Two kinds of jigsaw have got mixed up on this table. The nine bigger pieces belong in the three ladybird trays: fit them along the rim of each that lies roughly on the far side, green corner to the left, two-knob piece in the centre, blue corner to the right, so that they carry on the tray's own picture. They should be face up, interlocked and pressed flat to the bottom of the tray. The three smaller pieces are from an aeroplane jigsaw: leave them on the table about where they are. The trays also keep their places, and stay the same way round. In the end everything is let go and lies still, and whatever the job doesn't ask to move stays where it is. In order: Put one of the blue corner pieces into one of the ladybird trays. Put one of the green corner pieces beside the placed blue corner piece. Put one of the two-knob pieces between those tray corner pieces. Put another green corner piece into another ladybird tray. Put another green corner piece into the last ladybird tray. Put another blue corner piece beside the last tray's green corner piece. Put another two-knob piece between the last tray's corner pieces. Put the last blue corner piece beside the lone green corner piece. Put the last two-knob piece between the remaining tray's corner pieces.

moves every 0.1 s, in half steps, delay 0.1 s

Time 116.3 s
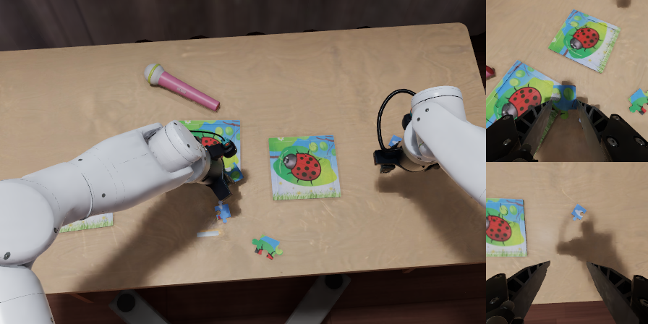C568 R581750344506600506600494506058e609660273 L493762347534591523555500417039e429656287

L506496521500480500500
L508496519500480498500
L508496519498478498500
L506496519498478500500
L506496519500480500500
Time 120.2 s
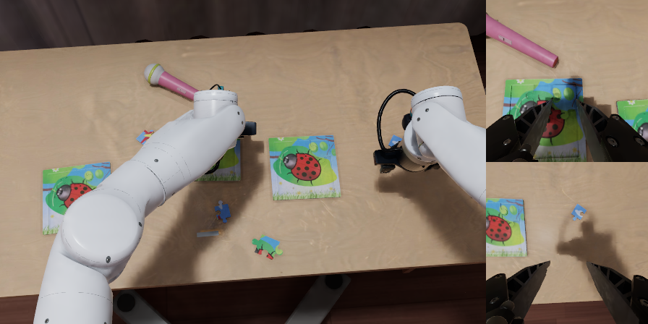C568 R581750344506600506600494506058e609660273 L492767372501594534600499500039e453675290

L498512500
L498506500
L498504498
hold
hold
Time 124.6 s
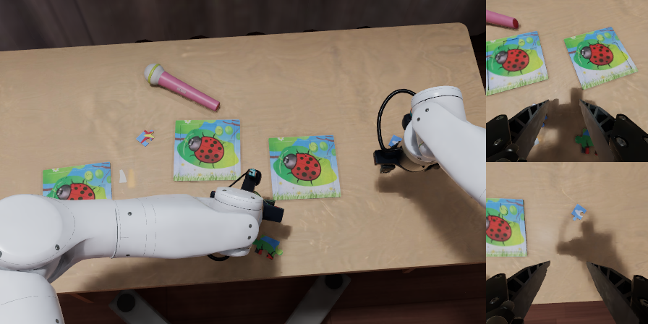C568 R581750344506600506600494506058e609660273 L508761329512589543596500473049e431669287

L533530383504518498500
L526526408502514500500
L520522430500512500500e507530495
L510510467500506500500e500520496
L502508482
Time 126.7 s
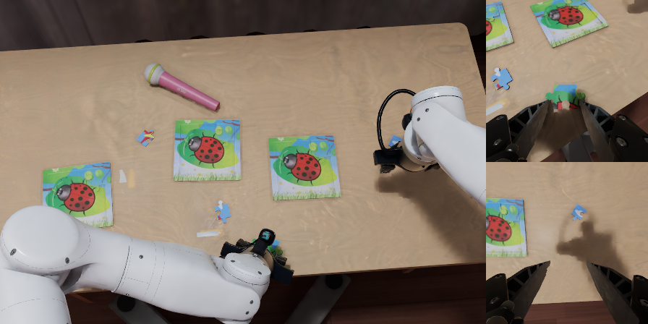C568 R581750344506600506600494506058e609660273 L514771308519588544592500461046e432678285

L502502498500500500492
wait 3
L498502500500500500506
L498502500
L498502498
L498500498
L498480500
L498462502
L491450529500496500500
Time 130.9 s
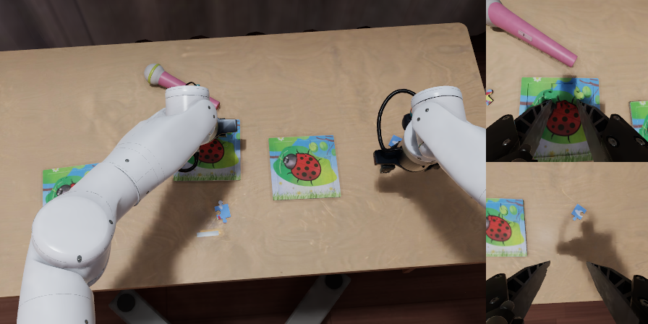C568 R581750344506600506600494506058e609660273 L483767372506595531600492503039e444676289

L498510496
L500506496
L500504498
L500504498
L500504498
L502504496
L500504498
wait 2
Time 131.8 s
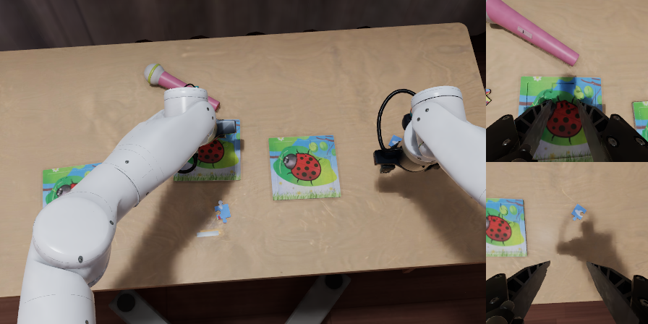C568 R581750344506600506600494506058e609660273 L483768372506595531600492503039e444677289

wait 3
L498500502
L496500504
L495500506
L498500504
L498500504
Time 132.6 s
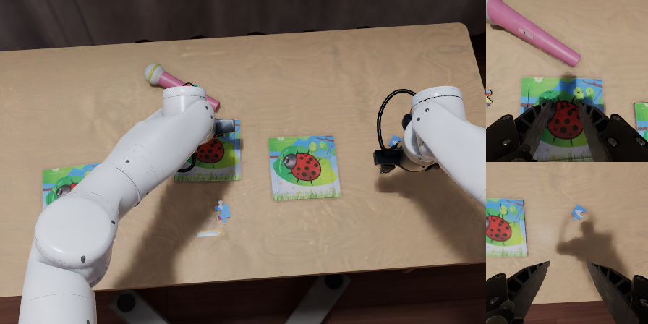C568 R581750344506600506600494506058e609660273 L482769373506595531600492503039e445677289

hold
hold
hold
hold
L500500500500502500514
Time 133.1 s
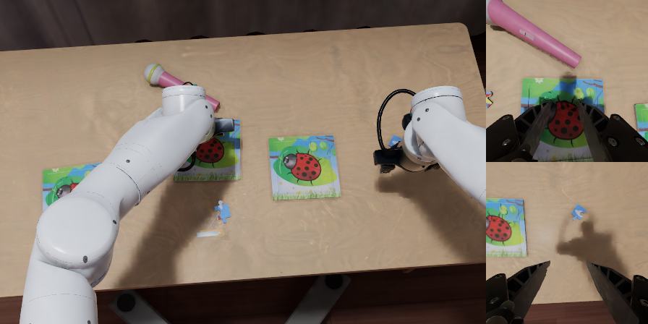C568 R581750344506600506600494506058e609660273 L482769373506595531600492503039e445677289

L500500500500500500506
hold
hold
hold
hold
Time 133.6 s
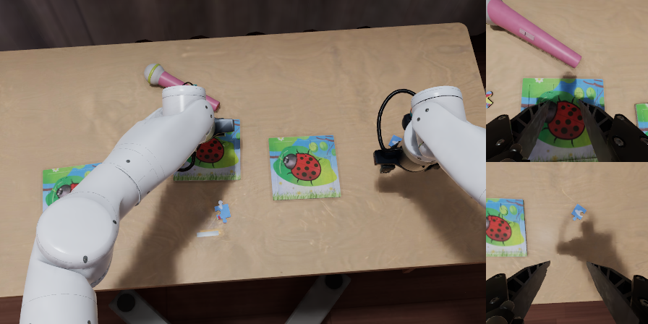C568 R581750344506600506600494506058e609660273 L482769373506595531600492503046e445676289

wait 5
L500480498500500500512
L500460496500500500512
L500446484502502500508
L501446468
L505452436
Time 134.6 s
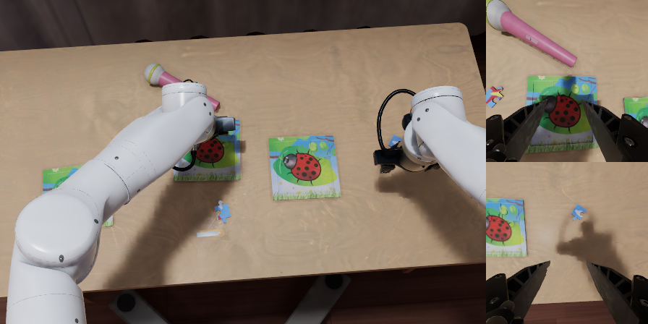C568 R581750344506600506600494506058e609660273 L482762370506595531600493503057e439672288

L507454414
L508460402
L510464403
L510470403
L510476403e451500473
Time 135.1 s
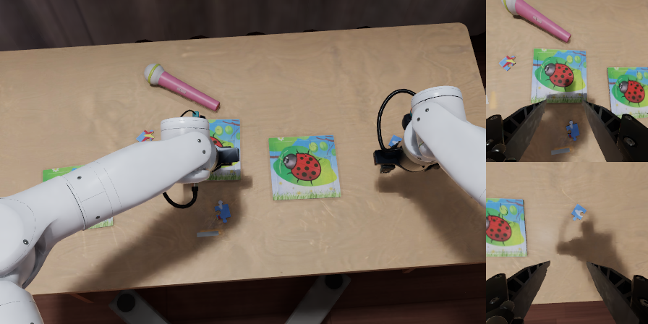C568 R581750344506600506600494506058e609660273 L485752348506595531600493503058e422666283

L508482426e464506478
L506492446
L501496474
L499498492
hold
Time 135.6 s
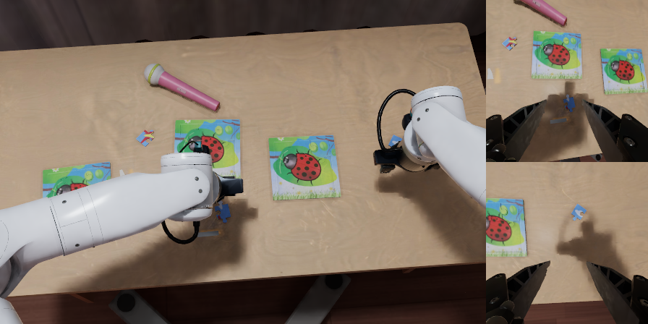C568 R581750344506600506600494506058e609660273 L487749334507595531600492502058e415666279

hold
hold
hold
hold
hold
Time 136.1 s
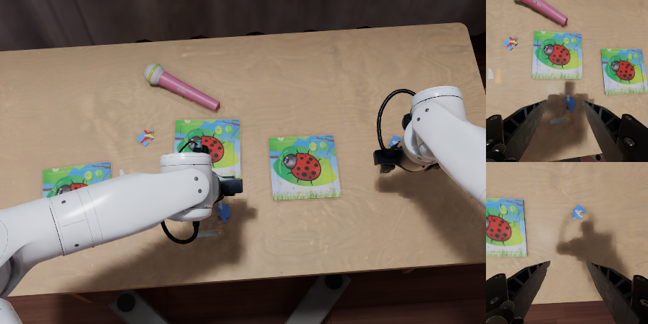C568 R581750344506600506600494506058e609660273 L486749334506595531600492502058e415666279

hold
hold
hold
hold
hold
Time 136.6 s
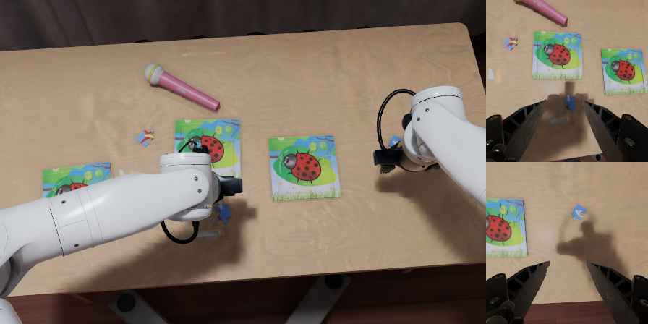C568 R581750344506600506600494506058e609660273 L486749334506595531600492502058e415666279

hold
hold
hold
hold
hold
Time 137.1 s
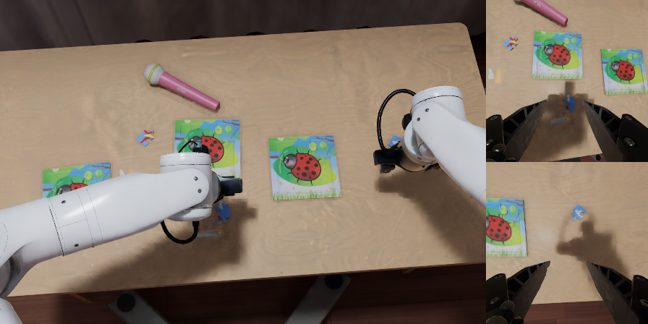C568 R581750344506600506600494506058e609660273 L486749334506595531600492502058e415666279

done
